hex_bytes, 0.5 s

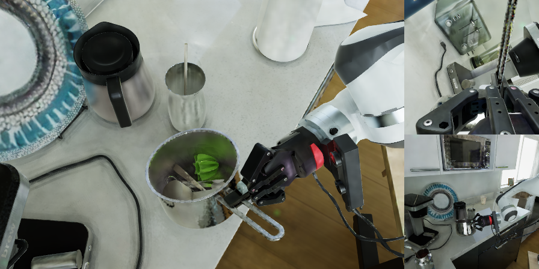R 50 563 167, -82 6 -57, -32 -87 38, 4. Camera 745, 0 89 45, 100 0 0

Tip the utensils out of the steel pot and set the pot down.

81399C97B7A2724C5DFFF
